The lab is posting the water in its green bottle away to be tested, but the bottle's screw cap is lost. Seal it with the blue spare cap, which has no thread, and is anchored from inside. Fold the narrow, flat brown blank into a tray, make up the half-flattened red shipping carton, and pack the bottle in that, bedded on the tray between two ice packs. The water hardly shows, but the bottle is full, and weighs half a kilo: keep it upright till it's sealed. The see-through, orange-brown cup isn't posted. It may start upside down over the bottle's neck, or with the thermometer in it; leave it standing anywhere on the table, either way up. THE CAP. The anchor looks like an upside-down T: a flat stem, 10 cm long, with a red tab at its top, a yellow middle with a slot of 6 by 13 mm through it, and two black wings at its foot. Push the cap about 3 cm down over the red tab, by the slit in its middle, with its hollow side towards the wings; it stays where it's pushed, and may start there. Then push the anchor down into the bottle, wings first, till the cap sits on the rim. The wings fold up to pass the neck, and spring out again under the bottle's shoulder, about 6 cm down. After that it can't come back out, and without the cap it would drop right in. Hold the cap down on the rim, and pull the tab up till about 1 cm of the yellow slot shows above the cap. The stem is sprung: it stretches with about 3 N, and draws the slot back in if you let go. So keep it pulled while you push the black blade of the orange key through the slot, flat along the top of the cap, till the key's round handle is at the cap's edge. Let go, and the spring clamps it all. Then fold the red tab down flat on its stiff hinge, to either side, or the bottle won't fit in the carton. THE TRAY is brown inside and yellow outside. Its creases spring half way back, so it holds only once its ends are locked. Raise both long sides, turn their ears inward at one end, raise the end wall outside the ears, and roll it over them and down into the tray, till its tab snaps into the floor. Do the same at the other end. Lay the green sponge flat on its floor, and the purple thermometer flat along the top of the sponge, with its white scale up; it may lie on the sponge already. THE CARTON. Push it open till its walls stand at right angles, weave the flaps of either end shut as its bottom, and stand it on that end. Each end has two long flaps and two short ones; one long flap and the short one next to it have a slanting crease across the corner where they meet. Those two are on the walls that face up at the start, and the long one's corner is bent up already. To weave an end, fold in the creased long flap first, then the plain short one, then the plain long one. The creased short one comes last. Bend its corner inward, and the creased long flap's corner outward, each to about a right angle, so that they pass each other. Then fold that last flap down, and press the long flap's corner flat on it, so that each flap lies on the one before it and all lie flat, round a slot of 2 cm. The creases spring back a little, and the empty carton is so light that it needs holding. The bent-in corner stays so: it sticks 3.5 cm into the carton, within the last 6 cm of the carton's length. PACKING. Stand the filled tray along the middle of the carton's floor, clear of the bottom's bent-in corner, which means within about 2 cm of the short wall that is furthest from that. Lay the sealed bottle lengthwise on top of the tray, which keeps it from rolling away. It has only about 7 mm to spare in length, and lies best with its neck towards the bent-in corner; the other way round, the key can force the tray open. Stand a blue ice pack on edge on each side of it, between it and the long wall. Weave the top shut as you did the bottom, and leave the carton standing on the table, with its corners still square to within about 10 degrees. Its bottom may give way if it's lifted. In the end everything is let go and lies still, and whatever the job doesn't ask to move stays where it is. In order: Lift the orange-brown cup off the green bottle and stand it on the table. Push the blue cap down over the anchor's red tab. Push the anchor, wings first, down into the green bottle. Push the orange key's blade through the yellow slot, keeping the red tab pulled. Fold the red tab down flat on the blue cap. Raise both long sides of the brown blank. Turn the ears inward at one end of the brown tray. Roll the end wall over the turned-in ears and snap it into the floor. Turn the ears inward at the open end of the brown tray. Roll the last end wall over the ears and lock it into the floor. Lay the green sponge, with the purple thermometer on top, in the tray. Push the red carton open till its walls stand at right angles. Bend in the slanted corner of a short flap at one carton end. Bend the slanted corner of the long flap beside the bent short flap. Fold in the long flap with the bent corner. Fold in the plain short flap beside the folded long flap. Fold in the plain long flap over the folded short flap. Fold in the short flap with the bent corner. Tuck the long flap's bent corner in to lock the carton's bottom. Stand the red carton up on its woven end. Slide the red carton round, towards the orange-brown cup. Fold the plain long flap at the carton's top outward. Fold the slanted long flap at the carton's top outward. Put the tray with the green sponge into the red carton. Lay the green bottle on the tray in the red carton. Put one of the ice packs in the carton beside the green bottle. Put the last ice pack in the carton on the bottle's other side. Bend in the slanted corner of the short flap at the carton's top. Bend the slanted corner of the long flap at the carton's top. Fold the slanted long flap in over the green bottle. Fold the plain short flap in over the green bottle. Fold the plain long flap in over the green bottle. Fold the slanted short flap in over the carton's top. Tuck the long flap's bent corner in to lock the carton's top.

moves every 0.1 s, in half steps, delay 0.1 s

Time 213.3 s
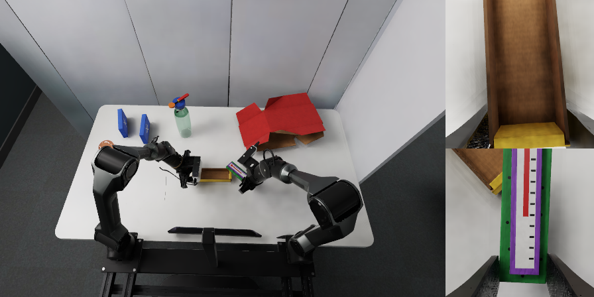C559 R524728350478595520567500575037 L471743362545589500500500400053

R437494527502448502500
R439494527502448502500
R439494527504448502500
R439494527504450502500
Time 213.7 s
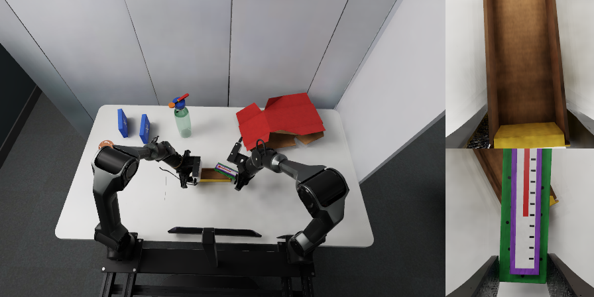C559 R515729354473596512543501590037 L471743362545589500500500400053

R457494518504466502500
R461492516502468502500
R463494516502470502500
R461492518504468502500
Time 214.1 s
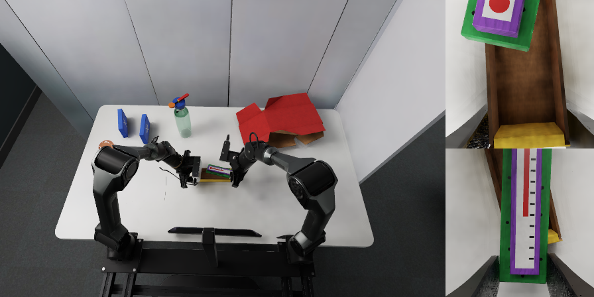C559 R509730357471596506523501597037 L471743362545589500500500400053

R471492511504478502500
R472492509504482502500
R474492509502484502500
R474492509502484502500
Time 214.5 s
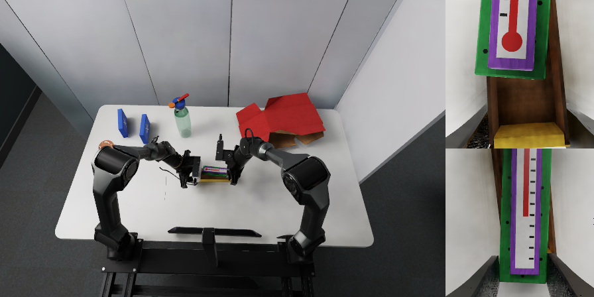C559 R505730359471596502511501599037 L471743362545589500500500400053

R474490509502484502500
R474490509504484502500
R474492509504482502500
R478492507504486502500
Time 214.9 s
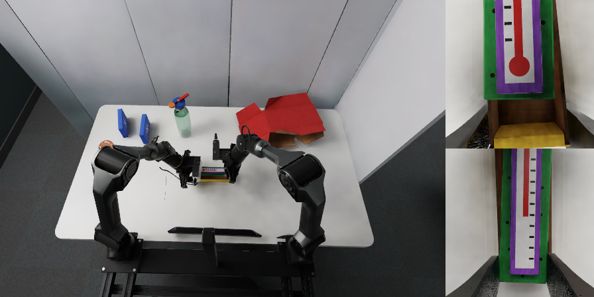C559 R502730361471596499503502600037 L471743362545589500500500400053

R484490505502492502500
R488490503
R490490502
R492490504
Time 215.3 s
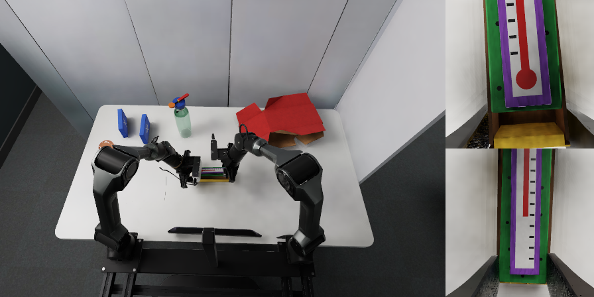C559 R501730361471596498499502600037 L471743362545589500500500400053

R490490504
R490490504
R490490504
R492490504
R492490504
R492490502
R492490502
R492492502
R492492502
R494490502
R494490502
R494492502
R494492502
R494492502
R494492502
R492500502504500496500
R492508502504500492500
R496514502504502490500
R502520502501502488500
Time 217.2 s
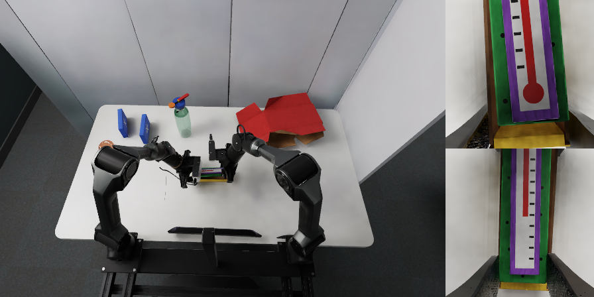C559 R499731360472596498498502600037 L471743362545589500500500400053

R504514504502502492500
R502514506502502492500
R500514506502502492500
R500516506502500492500
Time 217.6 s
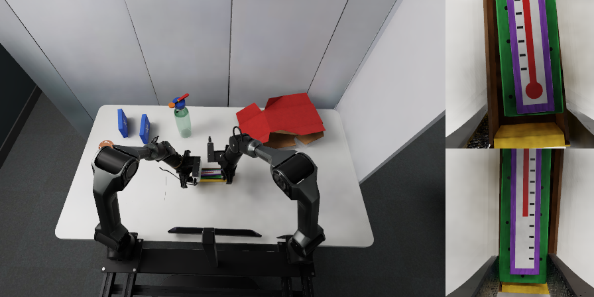C559 R499733360476597497498502600037 L471743362545589500500500400053

R502512504502500494500
R502506504
R502502504
R502500506
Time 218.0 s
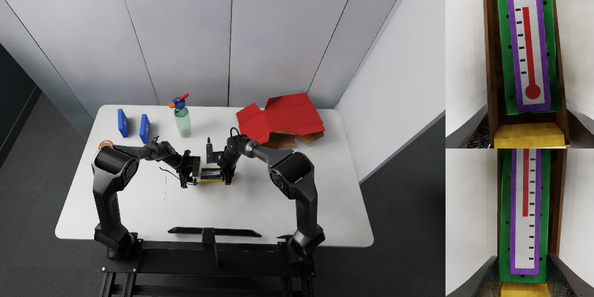C559 R499735360478598497498503600037 L471743362545589500500500400053

R502500506
R502500504
R502502504
R502502504
R502502504
R502502504
R502502504
R502502504
R500500504
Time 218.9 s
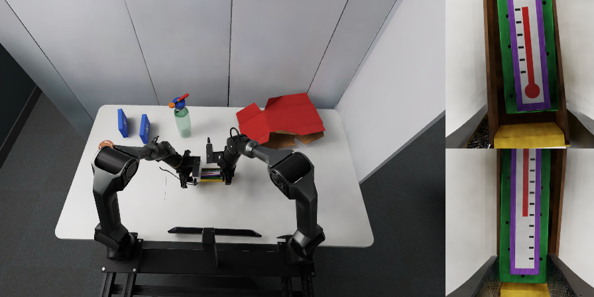C559 R499735360479598497498502600037 L471743362545589500500500400053

hold
hold
R498498502502500500518
R498500502502500500518
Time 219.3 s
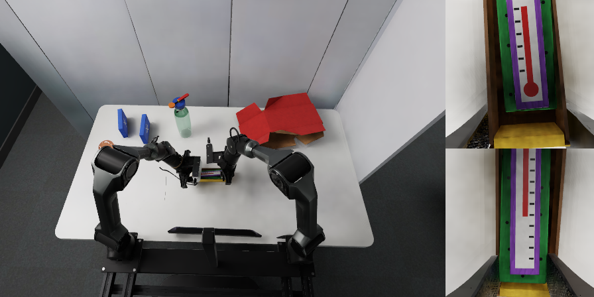C559 R500735360480598498499502600040 L471743362545589500500500400053

R500500502502500500510
hold
hold
hold
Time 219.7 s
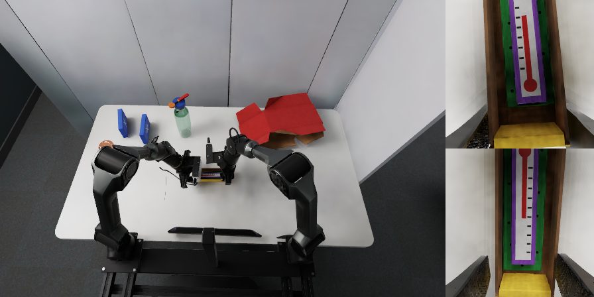C559 R499735360480598498498501600054 L471743362545589500500500400053

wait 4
R506470500502504500495
R512440499504506498495
R514422499504508498492
R532438500510518496495
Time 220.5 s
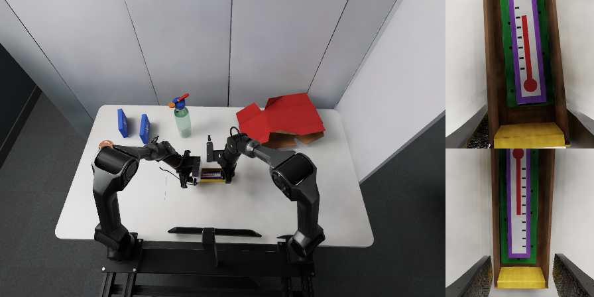C559 R500731361480598501501499600048 L471743362545589500500500400053

R550462504516528495500
R564484505522536495500 L486474501500490504500
R570496507524540497500 L472448501498480506500
R546496508518528499500 L476452501498480504500
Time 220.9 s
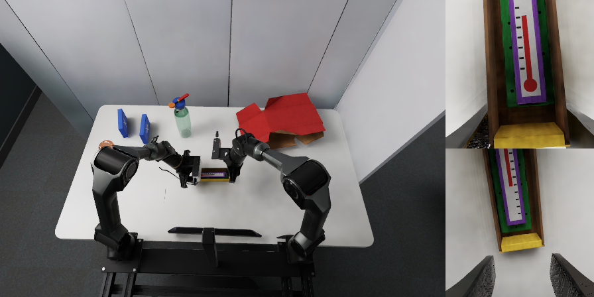C559 R508725361484598512515491598045 L471742362544590501503500400053

R547494512518528501500 L462468500498472506500
R555494515522532503500 L450484500498462510500
R569494515524538507500 L436488503499454512500
R575496514525540511500 L430488509501450512500
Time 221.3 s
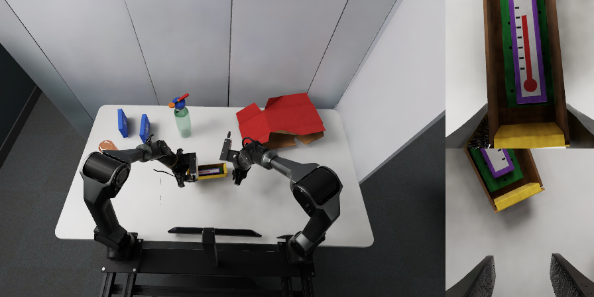C559 R516725361488596525531480593045 L465737361540592505518497402053

R573494516525542515500 L431488513504448510500
R571494517525542517500 L431488513504448508500
R569494515523540519500 L433488513506448506500
R569494515521540521500 L433488513508448506500
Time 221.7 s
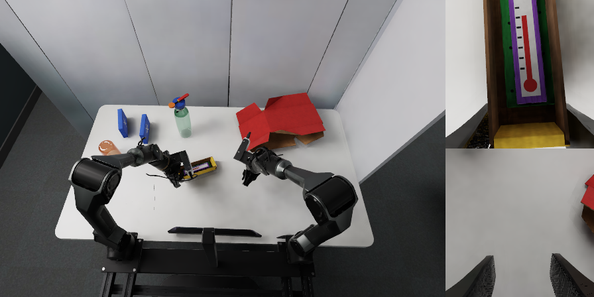C559 R528725362489591539552472580045 L454736361531594513543498410053

R567494513519540523500 L433488513508448504500
R565492513517540525500 L433488513510448504500
R563492513515538527500 L433486513510448502500
R563494511513538527500 L435486513512448499500
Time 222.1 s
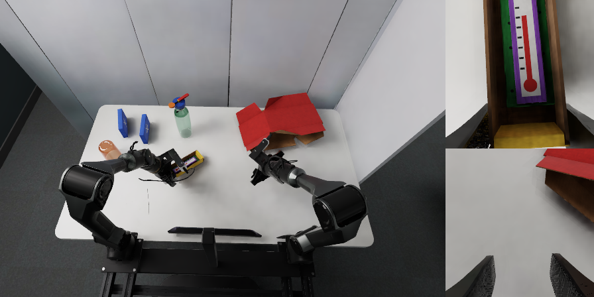C559 R540725364489586550572472563045 L444735361524595522566501425053

R563494511511538523500 L437486519512448497500
R563494509507542520500 L439488525512448497500
R557494509507538522500 L448492549514448495500
R550494508511534525500 L455496568514448495500
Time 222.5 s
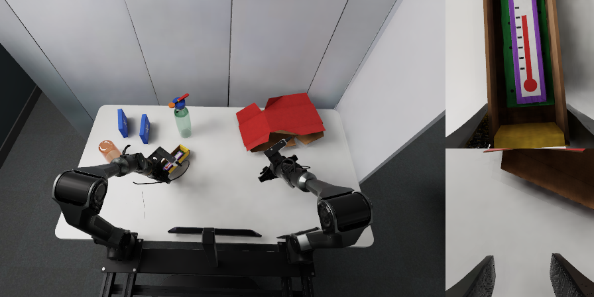C559 R550725365490582557587479545045 L435735362517594530585502447053

R550494508511530529500 L464500586516450493500
R552494507512532533500 L471502600516452491500
R538494506507522526500 L480498581516466493500
R534494504505522526500 L483506571514470493500
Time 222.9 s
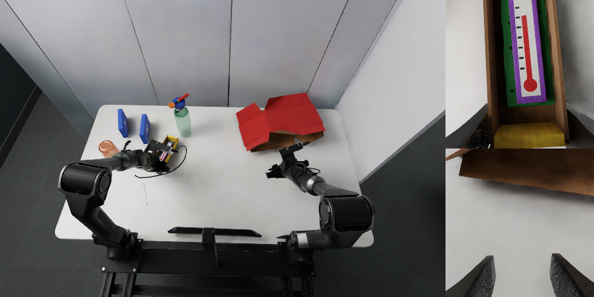C559 R558725366490577563596491526045 L430737372510592537596501471053

R540496504505528530500 L483518567514472493500
R548498504506536534500 L487526553512480495500
R550502504504538536500 L490528539512488497500
R552504505504536536500 L493514526510494500500
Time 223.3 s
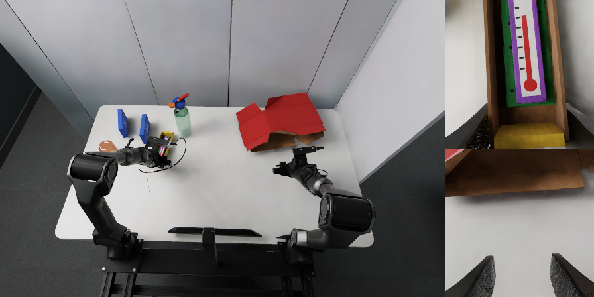C559 R565724367488573568599507510045 L428742379508591541599499483053

R552504507502534538500 L495504520508496500500
R553504515502530538500 L497498514506498500500
R553502525504528538500 L497496512
R558498543506526540500 L495498512
